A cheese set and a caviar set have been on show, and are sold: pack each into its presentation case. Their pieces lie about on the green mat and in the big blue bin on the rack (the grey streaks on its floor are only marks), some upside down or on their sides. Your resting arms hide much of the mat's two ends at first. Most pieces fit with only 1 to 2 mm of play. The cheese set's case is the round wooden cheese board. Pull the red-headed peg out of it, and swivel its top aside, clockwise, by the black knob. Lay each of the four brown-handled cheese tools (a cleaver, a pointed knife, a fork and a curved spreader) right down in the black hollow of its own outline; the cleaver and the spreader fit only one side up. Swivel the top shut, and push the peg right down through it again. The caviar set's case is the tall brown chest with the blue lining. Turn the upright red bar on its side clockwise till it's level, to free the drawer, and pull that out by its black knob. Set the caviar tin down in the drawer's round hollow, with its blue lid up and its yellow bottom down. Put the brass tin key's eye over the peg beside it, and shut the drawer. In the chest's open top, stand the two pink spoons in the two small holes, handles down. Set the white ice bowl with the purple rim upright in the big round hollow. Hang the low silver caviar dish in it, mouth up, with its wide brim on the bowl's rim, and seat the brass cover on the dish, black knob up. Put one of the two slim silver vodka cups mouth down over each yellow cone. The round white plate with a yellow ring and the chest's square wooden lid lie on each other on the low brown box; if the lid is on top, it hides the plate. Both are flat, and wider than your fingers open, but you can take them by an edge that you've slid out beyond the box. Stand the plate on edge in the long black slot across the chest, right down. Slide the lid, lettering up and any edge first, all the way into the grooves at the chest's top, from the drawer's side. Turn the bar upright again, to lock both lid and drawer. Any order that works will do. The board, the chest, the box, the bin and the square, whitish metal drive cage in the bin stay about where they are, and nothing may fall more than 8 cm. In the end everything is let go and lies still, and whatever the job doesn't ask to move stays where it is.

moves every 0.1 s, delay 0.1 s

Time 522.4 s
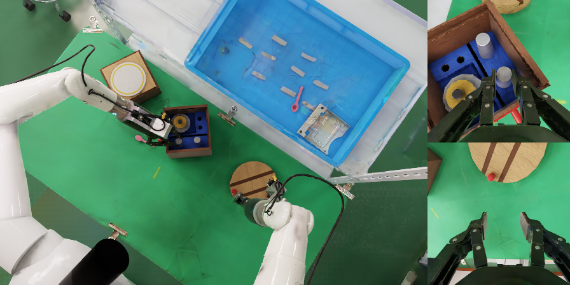C581 R518842254480598508566519427049e525722202 L465855307558578475456504410024e362753311

L500500500
hold
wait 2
L500500500500500500514
L500500500500500500510
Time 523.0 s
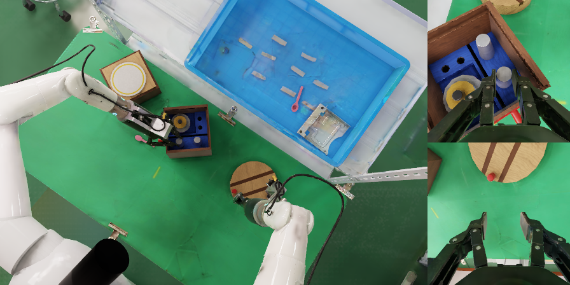C581 R518842254480598508566519427049e525722202 L465854307558578475456504410024e362753311

L500500500500500500508
hold
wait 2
L498495501
L495489502
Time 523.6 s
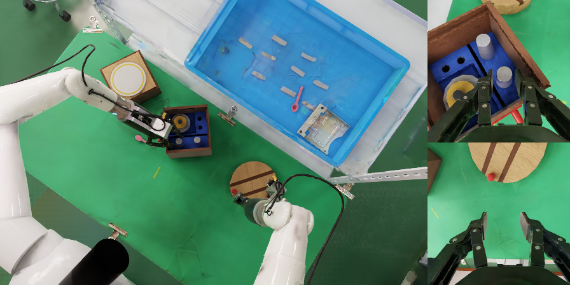C581 R518842254480598508566519427049e525722202 L465854307558578475456504410033e362752310

L490477504
L486468504
L491479504
L496495501
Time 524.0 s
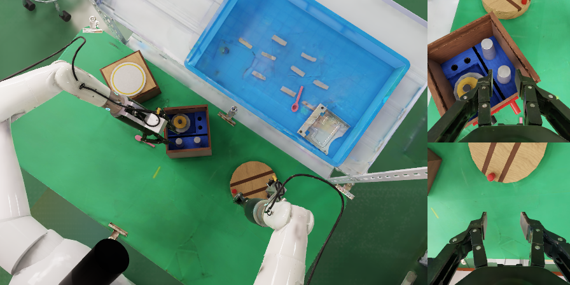C581 R518842254480598508566519427049e525722202 L462845309558577475456504410033e359748310

L497501499
L498501499
L498501499
hold
hold
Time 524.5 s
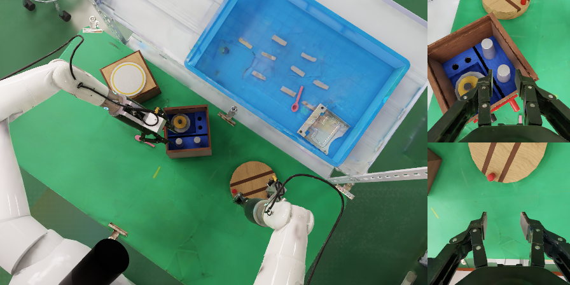C581 R518842254480598508566519427049e525722202 L462844309558578475456504410033e358747310

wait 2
L486500503495495502505
L472500506490491505505
L467501509488488506506
L469501507488488505500
L470506507489488506500
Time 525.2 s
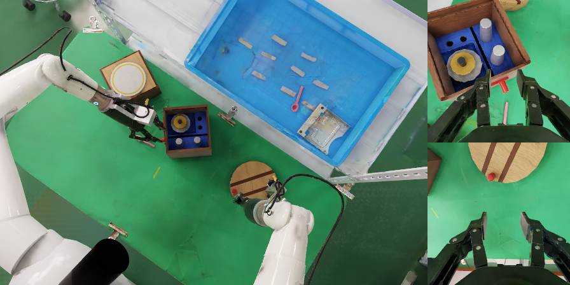C581 R518842254480598508566519427049e525722202 L451845311556578472468489406039e355748309

L470511506489488506500
L472516505490488506500
L472521506490487506500
L484513504494493504500
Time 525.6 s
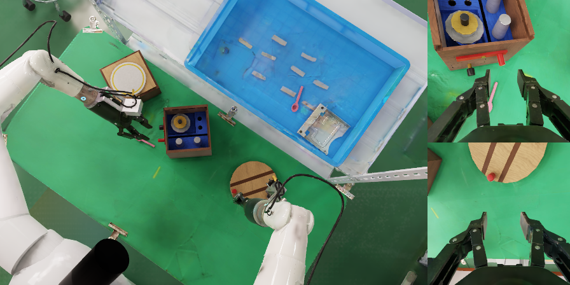C581 R518842254480598508566519427049e525722202 L439850313555578470487472405040e352750308

L486516504495493504500
L485522503494491504500
L484522503495492504500
L485521505495491504500
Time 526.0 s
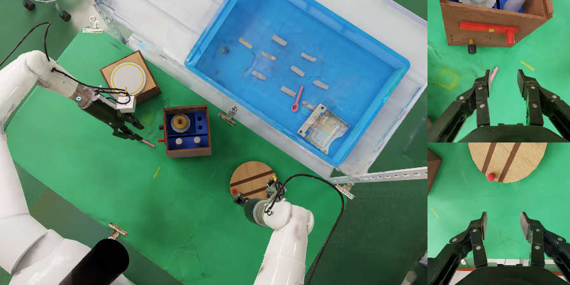C581 R518842254480598508566519427049e525722202 L432858314553579469499464407040e351754308

L486522505494491504500
L485523504495492504500
L494512501498496502500
L495510502498496502500
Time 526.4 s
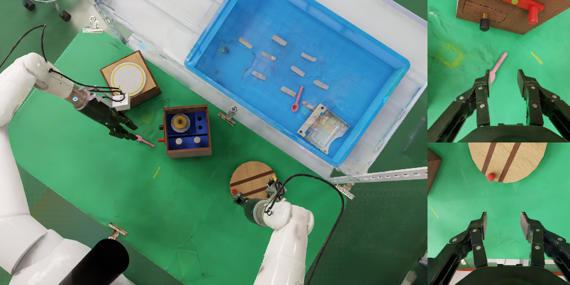C581 R518842254480598508566519427049e525722202 L426866316553579469512458410040e352758307

L494511503498495502500
L493512502498496502500
L495509502498496501500
L497507502499497501500
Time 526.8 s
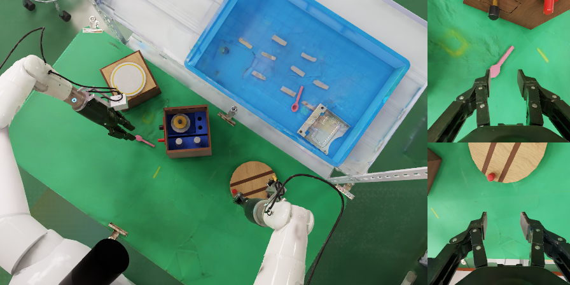C581 R518842254480598508566519427049e525722202 L423870317552580470519456412040e352760307

L499505501499498500500
L498505503499498500500
L498506502499497501500
L500505501
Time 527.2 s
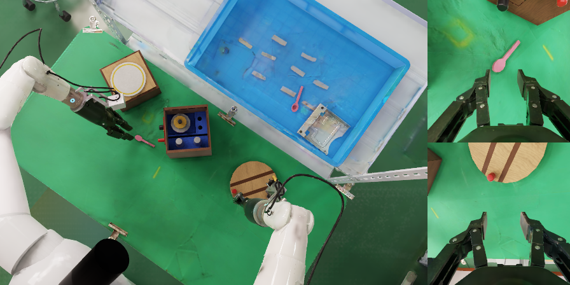C581 R518842254480598508566519427049e525722202 L421873317552580471522454414040e352762307

L500503501
L500501502488482506500
L502499502476465512500
L502499501473461514500
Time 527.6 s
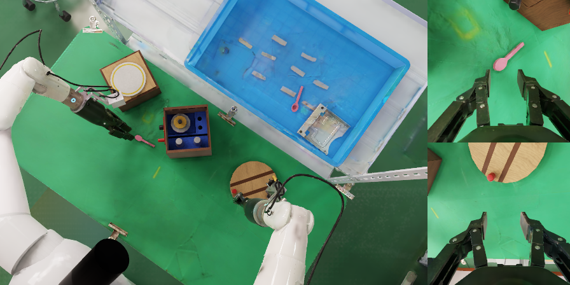C581 R518842254480598508566519427049e525722202 L421874318552580470542446427040e352763307

L503499501474461513500
L502499501474461513500e499501500
L502499502474461514500
L501500502474461514500
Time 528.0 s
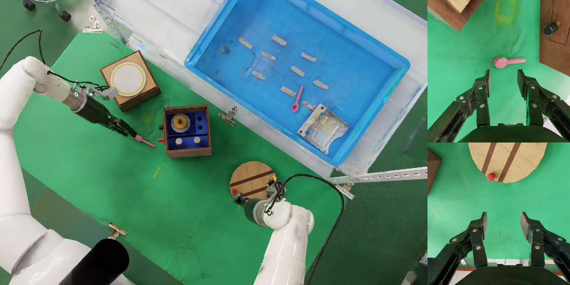C581 R518842254480598508566519427049e525722202 L421875319554579470580441491040e354763307

L502499501474461513500
L502499502474462513500
L502499503474461513500
L503500500474461513500
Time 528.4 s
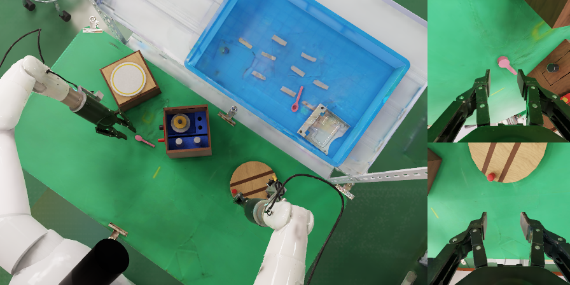C581 R518842254480598508566519427049e525722202 L420875320556578470575469559040e355763308

L502500501474462513500
L502499503486479508500
L502499501497495502500
L503499501
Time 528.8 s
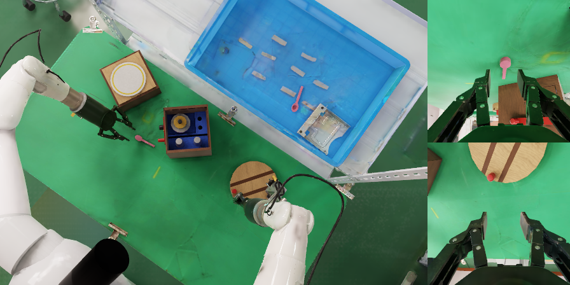C581 R518842254480598508566519427049e525722202 L420876319556578471546499589040e355762308

L500500502
L501500502
L501500503
L501500502
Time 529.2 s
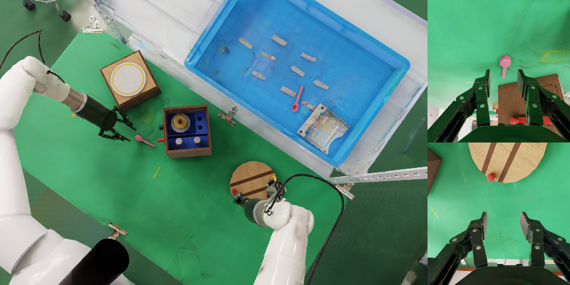C581 R518842254480598508566519427049e525722202 L420876320556578472545499589040e355762308

hold
hold
hold
hold
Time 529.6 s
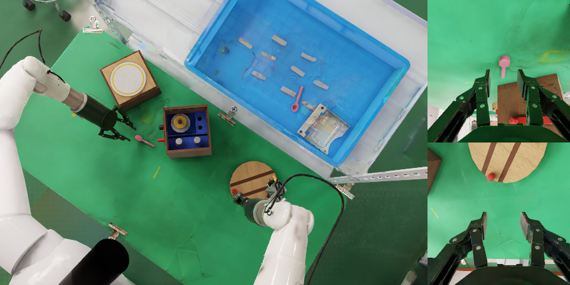C581 R518842254480598508566519427049e525722202 L420876320557578472545499589040e356762308

L506509498500501500500
L512519496
L516520492
L514517493
L509510496
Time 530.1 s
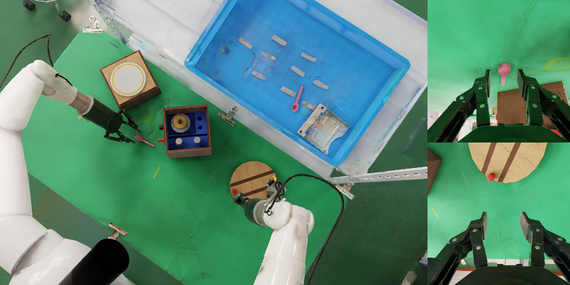C581 R518842254480598508566519427049e525722202 L424882318556578472546499589040e359766308

L504503497500501499469
L502500499500501499469
L501500499500500500478
L502500498500500500491
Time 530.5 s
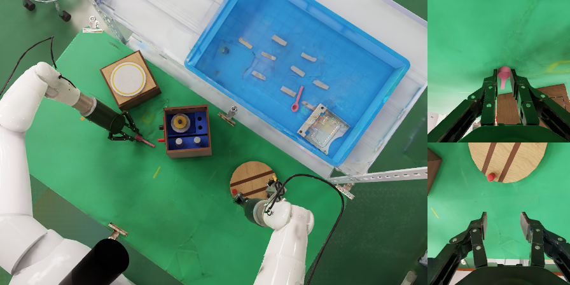C581 R518842254480598508566519427049e525722202 L425884318556578471546499589019e360768308

L500500499500500500491
L499500501500500500491
L499484499
L501468498
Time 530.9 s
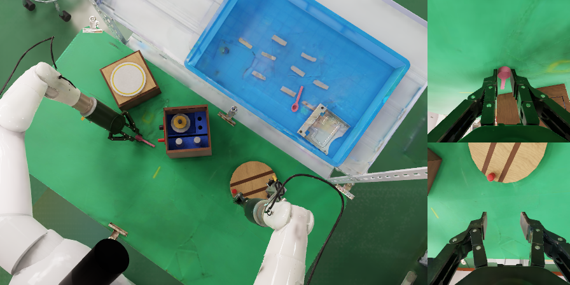C581 R518842254480598508566519427049e525722202 L425883317556578471547499589019e360767308

L500477503
L499494503
hold
hold
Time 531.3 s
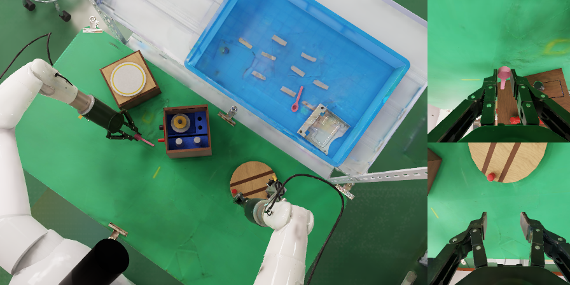C581 R518842254480598508566519427049e525722202 L426876317556577471547499588019e356759308

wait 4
L507478494502506496490
L514457488505513492490
L518447487506515490490
L515449486506515491490
L515450486507515490490
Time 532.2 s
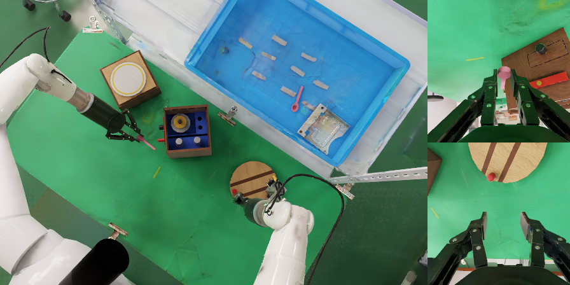C581 R518842254480598508566519427049e525722202 L431860313559574467560487579019e353752308

L516450486507514490490
L518453488508513490490
L520455491509513489490
L524463496511511489490
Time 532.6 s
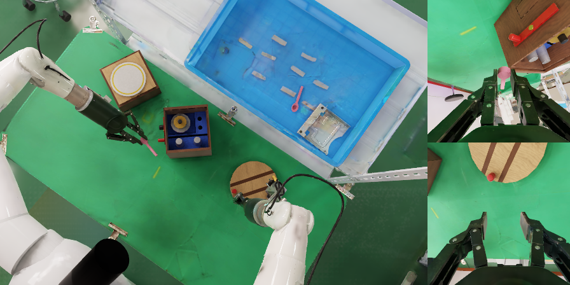C581 R518842254480598508566519427049e525722202 L439840308562569463572470563019e349743307

L528469500512509489490e492494497
L531478507513508490490
L532485511514506490490
L523491507509504493490
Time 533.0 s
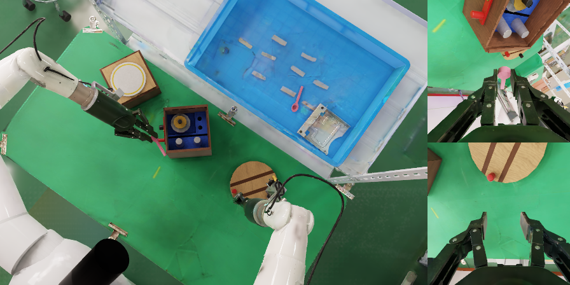C581 R518842254480598508566519427049e525722202 L450829309567566466573450546019e348741306

L523495509508503494490
L530498514511502494490
L530498512510502494490
L530498513510502494490
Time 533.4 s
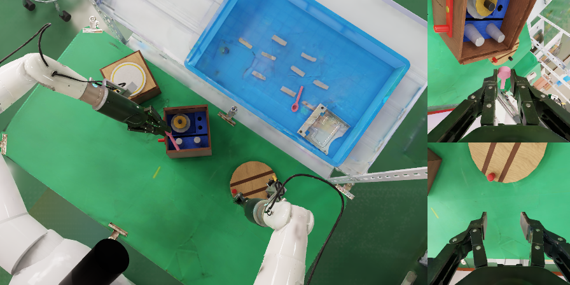C581 R518842254480598508566519427049e525722202 L461827314572564473570437535019e349741307

L533499514511501494490
L532498513511501494490
L531499513511501495490
L533500515512501495490
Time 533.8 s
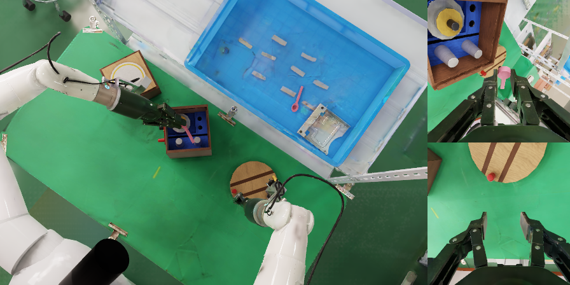C581 R518842254480598508566519427049e525722202 L473826320576562482565428524019e352743308

L534499513512501495490
L519499507522513495490
L507499501533525495490
L501500500536528495490
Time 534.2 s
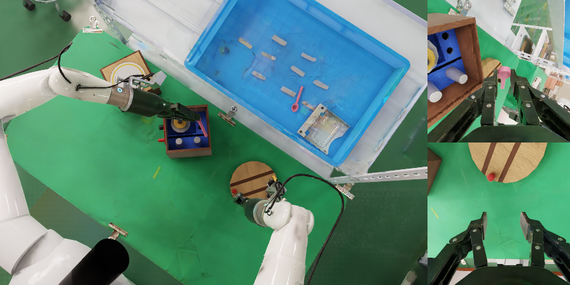C581 R518842254480598508566519427049e525722202 L483825324579561489560420493019e355745309

L499500500536528496490
L499500499536528496490
L500500499536528496490
L500501499536528496490
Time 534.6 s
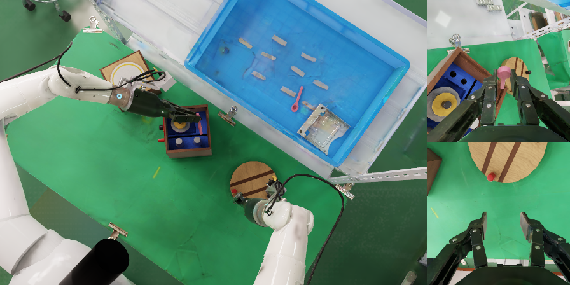C581 R518842254480598508566519427049e525722202 L483825323578562489539440430019e354749309

L500500499537528495490
L500500499536528495490
L499500499536528496490
L500512500520516498490
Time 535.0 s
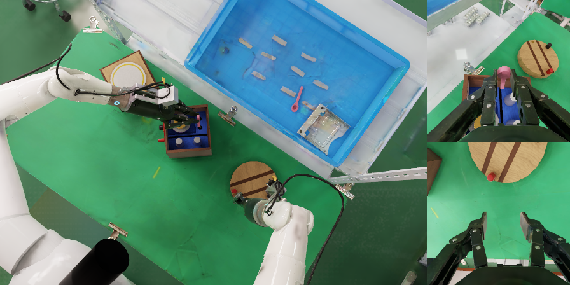C581 R518842254480598508566519427049e525722202 L482826322577563491498488401019e353753308

L500525499504503500490
L500529499
L502522499e503519498
L502517499e503517498
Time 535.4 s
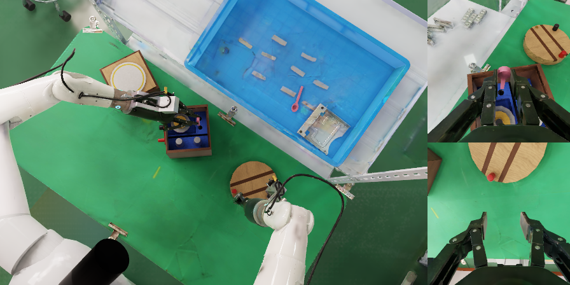C581 R518842254480598508566519427049e525722202 L482835322577563492490499400019e353758308

L501510499
L501508499
L502507500
L502509499
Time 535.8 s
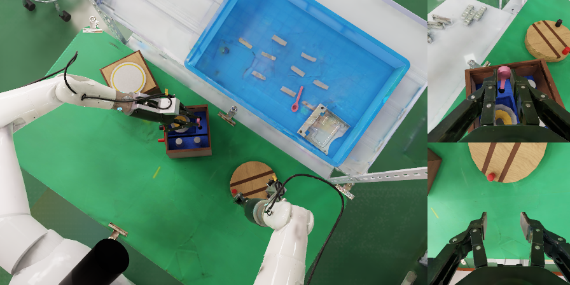C581 R518842254480598508566519427049e525722202 L482840322577563492490499400019e354762307

L502507500
L502506500
L502506500
L502506499
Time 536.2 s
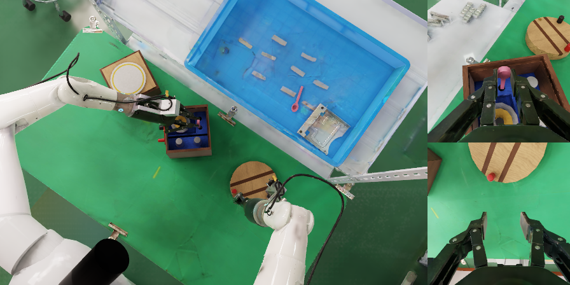C581 R518842254480598508566519427049e525722202 L482843322577564492490499400019e354764307

L502504499
L502501500
L502499500
L502499499
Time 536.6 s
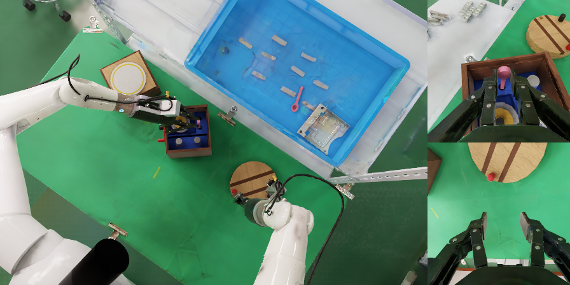C581 R518842254480598508566519427049e525722202 L482845322577563492491498400019e355765307

L502499499
L502499499
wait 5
L500503500
L501505501
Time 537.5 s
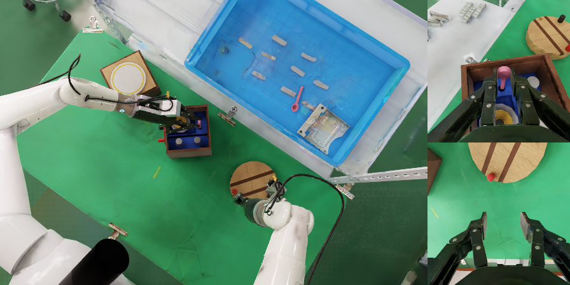C581 R518842254480598508566519427049e525722202 L482844321577563492490498400019e355766307

L501505501
L500503500
L500503499
L500502500
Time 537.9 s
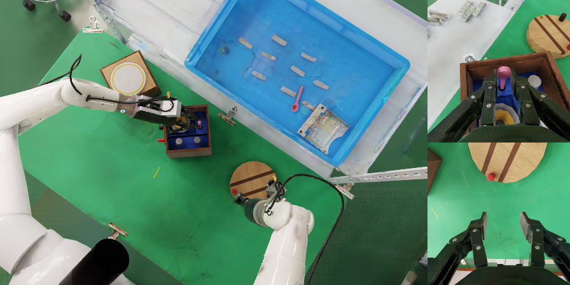C581 R518842254480598508566519427049e525722202 L482846321577563491490498400019e355767307

L500502501
L500502501
L500504500
L500506500
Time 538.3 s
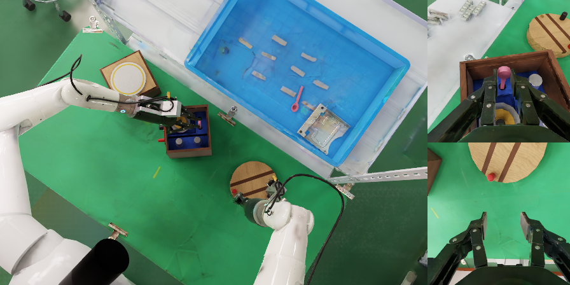C581 R518842254480598508566519427049e525722202 L482847322577563492490498400019e356767307

L500506500
L501506500
L501506500
L500505500
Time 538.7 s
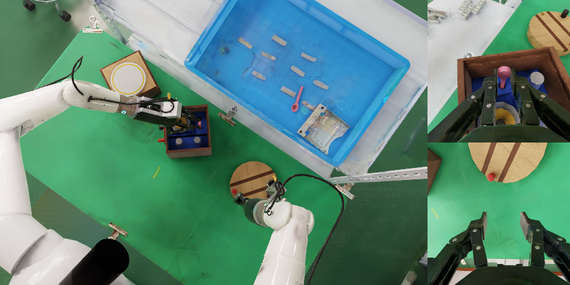C581 R518842254480598508566519427049e525722202 L482850321577563491490498400019e356769306

L500505501
L500506501
L500506500
L500506499
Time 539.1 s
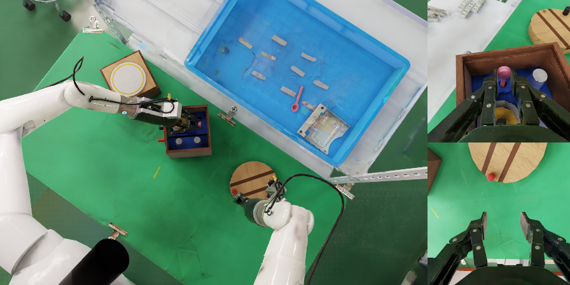C581 R518842254480598508566519427049e525722202 L482852322577563492491498400019e357770306

L500506500
L500506500
L501505500
L501504500
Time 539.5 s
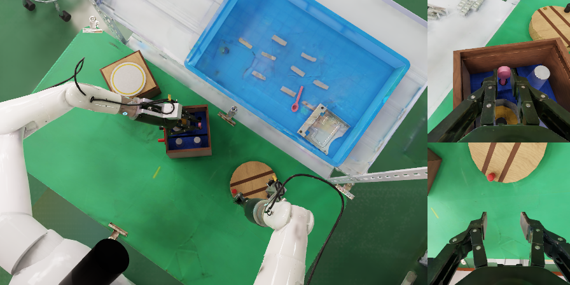C581 R518842254480598508566519427049e525722202 L482855322577563492490498400019e357772306

L500504501
L500502500
hold
hold
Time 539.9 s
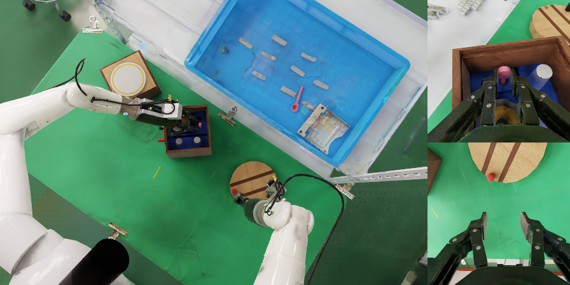C581 R518842254480598508566519427049e525722202 L483856322577563492491498400019e358773306

hold
L500501499500501500514
L500501499500501500510
L499501500500500500507
hold
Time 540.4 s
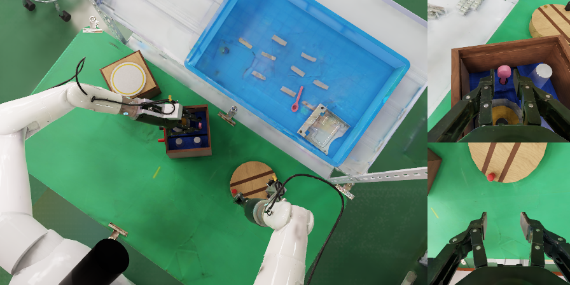C581 R518842254480598508566519427049e525722202 L483856322577563491490498401028e358773306

hold
hold
L499493501
L499486500
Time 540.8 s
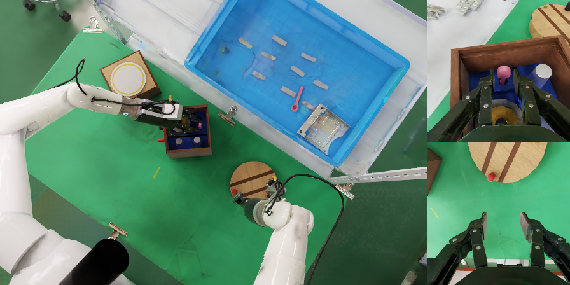C581 R518842254480598508566519427049e525722202 L483855322577563491490498400028e358772306

L500472500
L499463501
L500475501
L499494500
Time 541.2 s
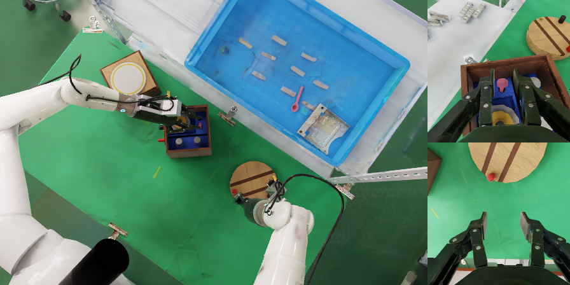C581 R518842254480598508566519427049e525722202 L483844322578563492491498400028e355766307

L498503498
hold
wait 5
R505491511503498498500
R510481521506496496500
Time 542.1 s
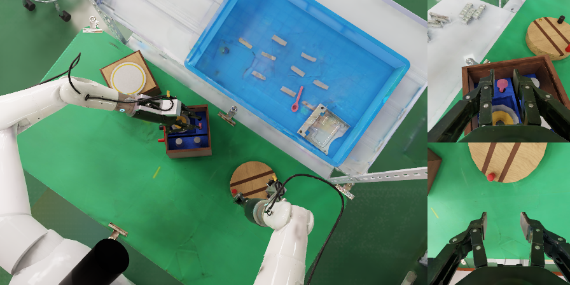C581 R518841255480598509566520427049e525721202 L483844322577563491490499401028e355765307

R513475527508494494500
R509482519506496495500
R509482520506496495494
R511478523507495495494
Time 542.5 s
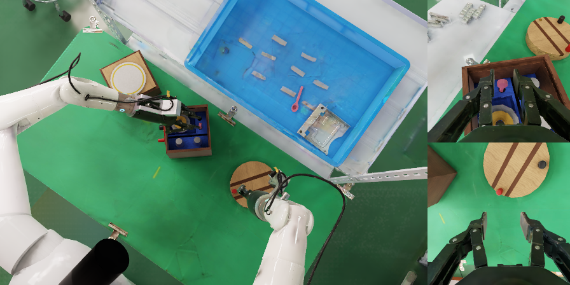C581 R522834263486598516571521433049e524717201 L483844322577563491490499401028e355765307

R514474528509495494495
R510482520506497495500
R509482519506497495495
R511479523507495494500
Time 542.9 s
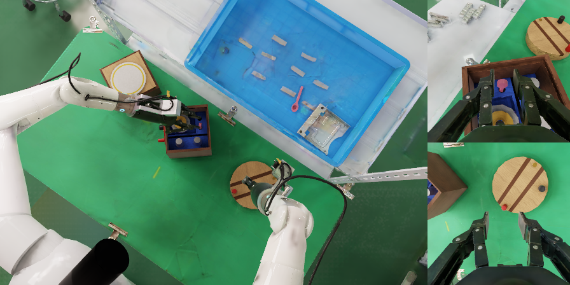C581 R526825272491596525577522440043e523714199 L483844322577563491490499401028e355765307

R513475528509495493500
R509482519506497495500
R512475526508496493500 L501488491503507503500
R518466536511494490500 L502475482506513507500
